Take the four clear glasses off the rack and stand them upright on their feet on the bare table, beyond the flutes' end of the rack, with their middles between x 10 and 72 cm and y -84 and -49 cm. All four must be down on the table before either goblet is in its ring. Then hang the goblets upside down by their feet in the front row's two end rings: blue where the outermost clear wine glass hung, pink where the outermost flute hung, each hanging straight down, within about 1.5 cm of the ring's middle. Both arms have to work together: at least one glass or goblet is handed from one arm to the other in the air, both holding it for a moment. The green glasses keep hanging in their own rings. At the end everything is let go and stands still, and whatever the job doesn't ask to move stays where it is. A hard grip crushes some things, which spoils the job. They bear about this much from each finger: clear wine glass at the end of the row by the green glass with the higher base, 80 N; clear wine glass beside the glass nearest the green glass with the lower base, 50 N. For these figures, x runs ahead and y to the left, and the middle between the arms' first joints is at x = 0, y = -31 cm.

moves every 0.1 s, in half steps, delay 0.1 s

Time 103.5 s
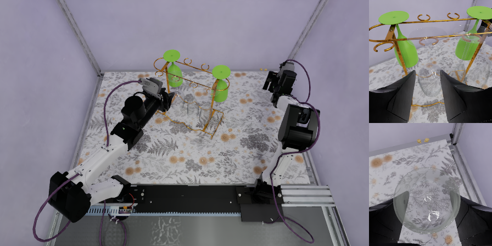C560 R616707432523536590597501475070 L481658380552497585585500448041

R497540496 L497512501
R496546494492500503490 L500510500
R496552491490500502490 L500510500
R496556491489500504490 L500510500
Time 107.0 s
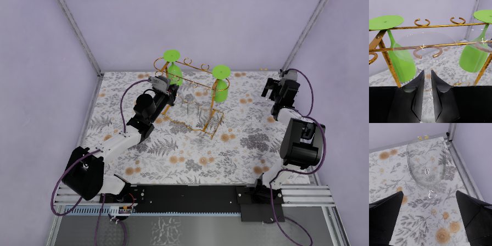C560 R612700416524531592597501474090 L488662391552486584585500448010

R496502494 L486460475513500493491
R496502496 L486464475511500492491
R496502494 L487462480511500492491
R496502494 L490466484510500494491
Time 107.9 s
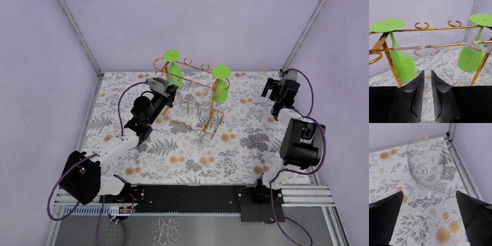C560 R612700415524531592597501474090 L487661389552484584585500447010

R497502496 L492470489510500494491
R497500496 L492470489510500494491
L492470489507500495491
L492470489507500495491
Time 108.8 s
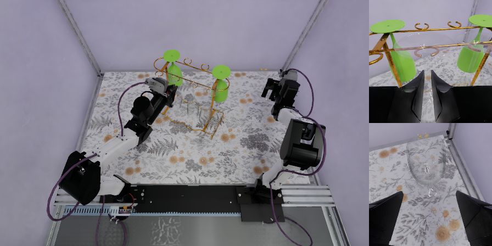C560 R612700415524532591597501474090 L487659388552483584585500447010

L494482495506500496491
L496494498
hold
hold
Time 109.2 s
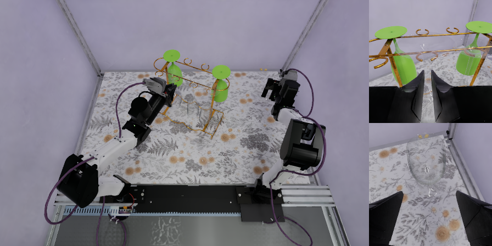C560 R612700415524532591597501474090 L486657387552481583585501447010

L499496502
L499496502
L499496502
L499496502
L499496502
R490488497500496496500 L494496495
R481474493500496491500 L488496487
R467452481502492483500 L481498479504498497491
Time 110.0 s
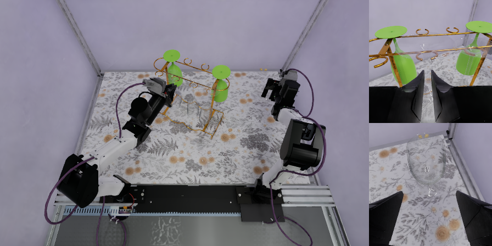C560 R612699414524532592597501474090 L486658386552481583585501447010

R454436475503490477500 L478492473504498496491
R459444475501490476500 L480492477
R462446472500490473500 L477496471
R464454469498492472500 L470502465
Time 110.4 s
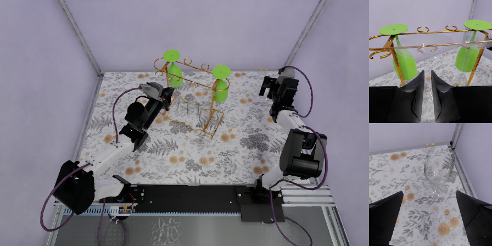C560 R604687411521525595598493480090 L483657382551479583585501447010

R461458462495492470500 L463510457502498496491
R470468471495494475500 L471508468
R470464471497492474500 L481512466493504492491
R469466469498492472500 L490516462484508487491
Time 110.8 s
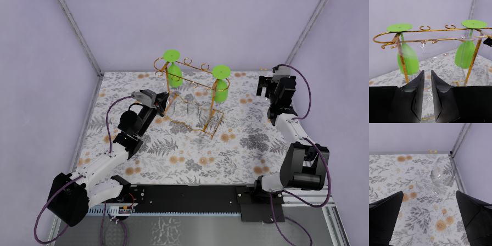C560 R597678406518521596597483486090 L478657375550475583586500448010

R461460462497490470500 L493524452477514484491
R465466471497492474500 L497524461478512487491
R468462471500492473500 L504528464475514488491
R468464471498492472500 L511538470468516488491
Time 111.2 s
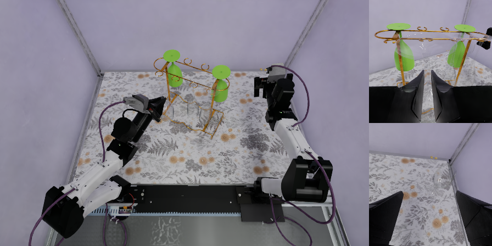C560 R590670401514517598596472491090 L476655368551474582583491445010

R459458466500490469500 L512544466463518488491
R467466472499492475500 L514538471469516491491
R469462473502492474500 L515532470470518489491
R466462474501490471500 L517532470466518488491
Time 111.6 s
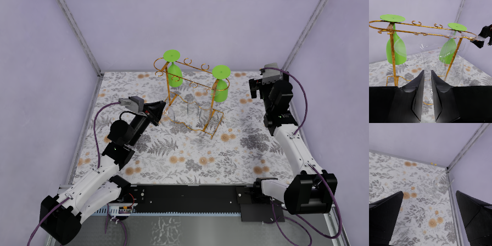C560 R583662395509512599593462496090 L476657364555478581578480441010

R457454470503488468500 L520530465464520487491
R464458478504490475500 L517526470470516489491
R467448477506490474500 L520514470470518489491
R465444476509490473500 L521504466469518487491
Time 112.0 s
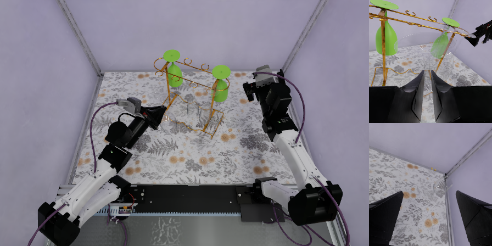C560 R576657390502509600588452502090 L476659360558484580573468440010

R455432469510486471500 L523494462468520484491
R463436475510488476500 L519484467476518486491
R468430475512490477500 L522474464477518484491
R467434472512490475500 L524476465474520485491
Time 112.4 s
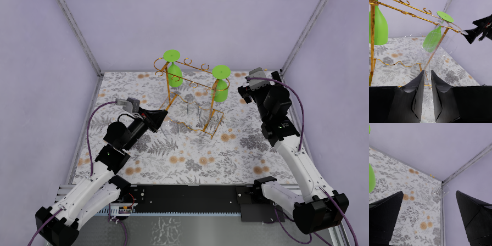C560 R569649385495504600582443507090 L478659355562488577567457439010

R456432467513488473500 L529472461470522483491
R464442473511490479500 L525474468476518486491
R468438471513490478500 L526476466475518488491
R465440467514488476500 L529478465472520488491
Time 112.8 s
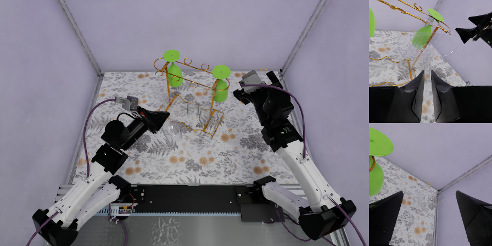C560 R562641379486499599576435510090 L481656351567491574559446440010

R455438460513484473500 L531476464469522487491
R463448471512488479500 L526478470474518489491
R467444468514490480500 L529482474472518488491
R466450465513488478500 L531486473470520489491
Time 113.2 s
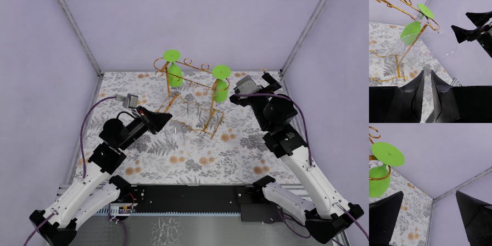C560 R556634372477494597568428512090 L483652347572493569551437441010

R455444455514484476500 L538480470466522488491
R465450467513488482500 L530482475473518491491
R470450462513488482500 L529480474471518490491
R466456461514488480500 L529478472470518489491
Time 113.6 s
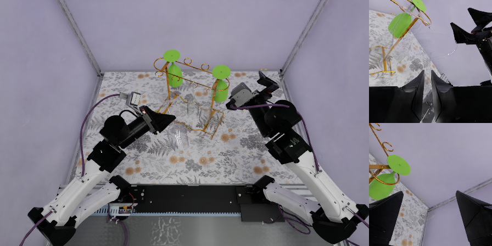C560 R549628365466489593561422513090 L487650344576497564543428445010

R458452450515484479500 L533474470467520486491
R449454441516478477500 L538468465465522485491
R455456437516478477500 L538466465463524484491
R462462445515480479500 L536468469464522487491
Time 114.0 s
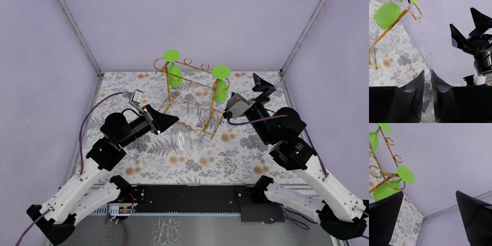C560 R541623355452486587552416515090 L491646340581499558533419452010

R461470443516478477500 L537464467461524485491
R461476438517476475500 L540464464459524484491
R462488450512480475500 L536468469464522487491
R463494444512476475500 L538464465461524485491
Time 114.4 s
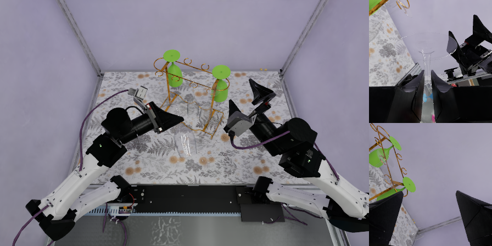C560 R535619343437484576543411516090 L495641336586500550522410462010

R468496439513476473500 L539458466459524484491
R477494453513482478500 L533464470464520487491
R473500446514476476500 L537458467462524486491
R474506445515476474500 L537454467458526486491
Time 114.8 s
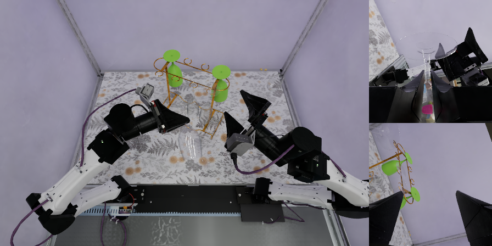C560 R531620334425486565532407516090 L500636332590500543512404474010

R471514432519468471500 L542450465456528485491
R468520421521462468500 L540450464456528485491
R472528430522466469500 L533470470462522490491
R470534438522470469500 L527482478470518494491
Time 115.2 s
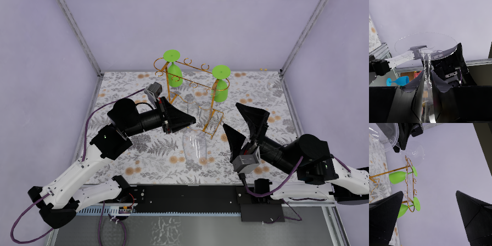C560 R528621321412490547519403514090 L505629328595499532502400490010

R472534453519478471500 L521492486477512497491
R471534463518484473500 L515494492483510498491
R474530471516488477500 L512492495489508499491
R477528475514490480500 L510492494493506501491
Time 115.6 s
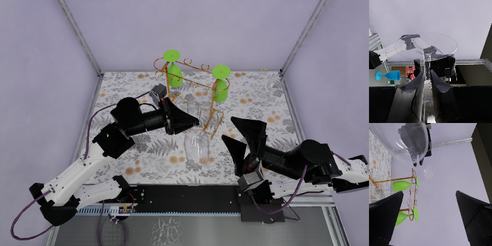C560 R525625314406495534508401508090 L506629327596500529501400498010

R479524479513490484500 L509492496496506500491
R481520484511494487500 L509490496496504500491
R478516487510494489500 L508490497496504500491
R474512485507494490500 L509492496496504500491
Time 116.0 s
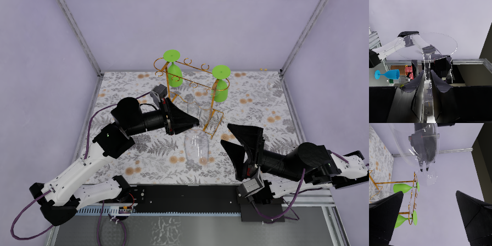C560 R524627311404498529504400504090 L506629327596500529501400499010

R471510486507494490500 L508492497
R469510482507494490500 L508492497
R471510486507494490500 L508492497
R472510488506496492500 L508492497
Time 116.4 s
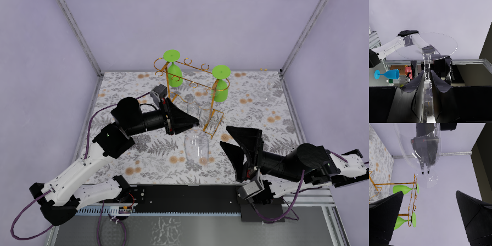C560 R523627310404498527503400503090 L506629327596500529501400499010

R474510494504498491500 L508492497
R475510492504498493500 L508492497
R476510495504498493500 L504496497
R476510495504498493500 L502500496
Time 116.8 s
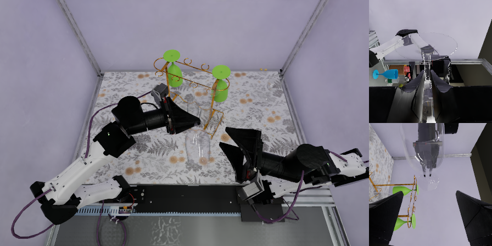C560 R523627309404498527502400502090 L507628327596500528500400500010

R476510495504500493500
R476510495504498493500
R476508495504500493500
R476508495504500493500
R476508495504500493500
R476508495504500493500
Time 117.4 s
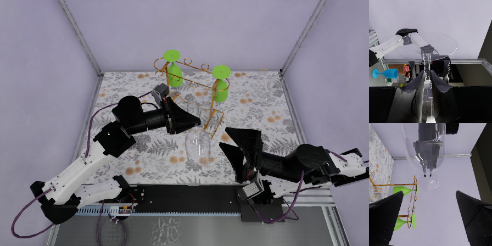C560 R523627309404498527502400502090 L507628327596501527501400501010

R476508495504498493500
R476508495504500493500
R476508495504500493500
R476508495504498493500
R476508495504500493500
R476508495504500493500
R476508495504498493500
R476508495504500493500
R476508495504500493500
R476508495504500493500
R476508495504500493500
R476508495504500493500
R476508495504500493500
R465508494504500493500
R452506494504500493500
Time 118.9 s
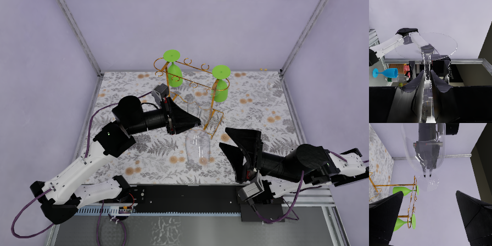C560 R523628309404499526502400502090 L507628327596501527501400501010

R437504491
R430494492
R432486493502500505500
R436482495500500509500
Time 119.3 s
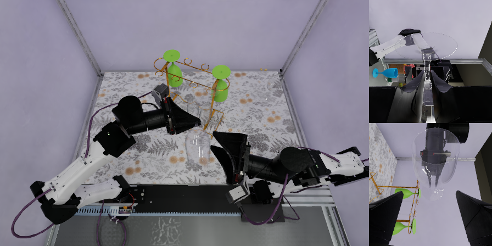C560 R514631308404505527495400501090 L507628327596501527501400501010

R443478494501498512500
R449478495501498512500
R455482496499498511500
R460484496500498509500
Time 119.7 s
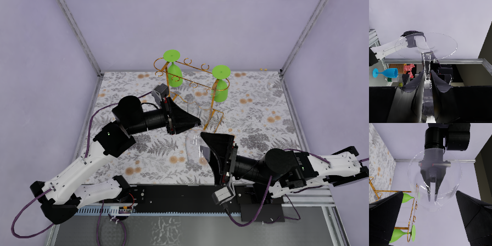C560 R506630307404503527497400501090 L507628327596501527501400501010

R470486496501498507491
R480486499501498507491
R488486501499498506493
R491488500
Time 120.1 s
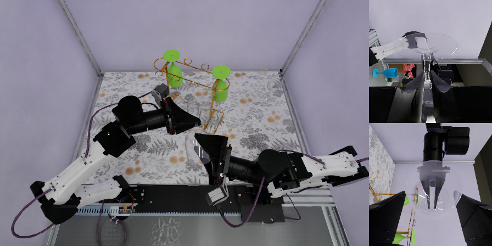C560 R504630307404502527498400501082 L507628327596501527501400501010

R491490500
R492490498
R492490498500498504476
R492490498500498504476
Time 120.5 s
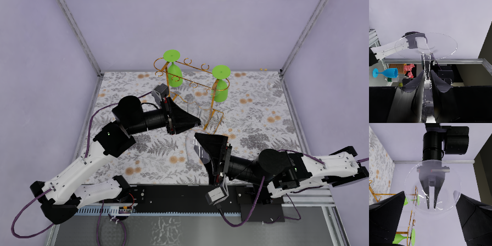C560 R504629307404501527499400501075 L507629327596501527501400501010

R492492498500498504483
R492496498501498503488 L500496500
R492496498501498503488 L500496500
R492496498501498503488
R492496498 L500496500500500500531
R492496498 L500496500500500500531
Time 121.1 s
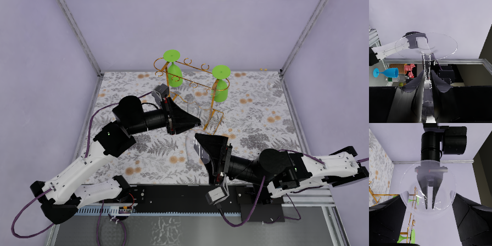C560 R504629307404500527500400501071 L507629327596502527501400501013

R492496498 L500498500500500500528
R494492499 L502506501
R496490500 L501510503
R497492501 L501510503
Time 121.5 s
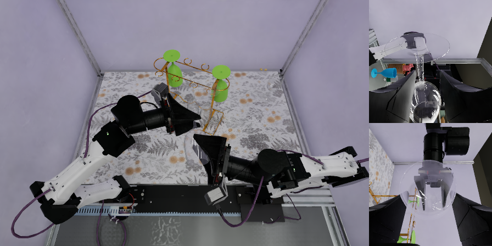C560 R503629307404500526500400501070 L507627326596500527500400501041

R502492501 L501510503
R519494503 L486510502
R534494504 L469510500
R560496514498504499490 L441518497504498504500
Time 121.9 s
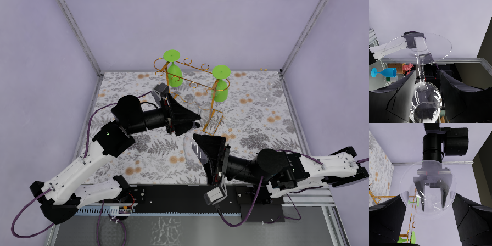C560 R503629307403500526500400501070 L507627326597500526500400501041

R579502526496508498490 L418528499509496509500
R576504527496508498490 L424538496508496511500
R566510546492518498490 L442558500513496520500
R554518563487524498490 L458576508516496526500
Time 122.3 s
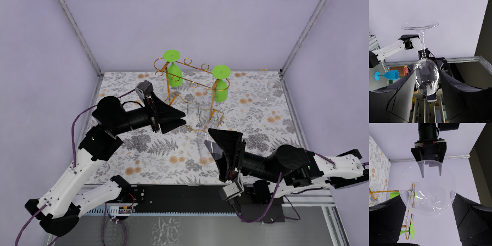C560 R516625311405493530507400502070 L494624326595496531498400492041

R540526567484526496490 L464584518517494529500
R543522571479528501490 L464586522522490531500
R547514566478528509490 L465580521527490531500
R539510553479522510490 L471572514524492528500
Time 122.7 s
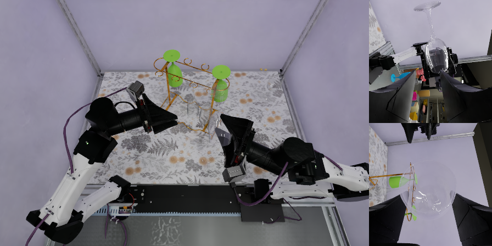C560 R522626324412494547510401507070 L489630329593501536509402481041

R539508555479524512490 L474574521528490529500
R540506558478524513490 L479578525530488530500
R535506551480520513490 L483572525524490528500
R538504555479522516490 L483574534526486529500
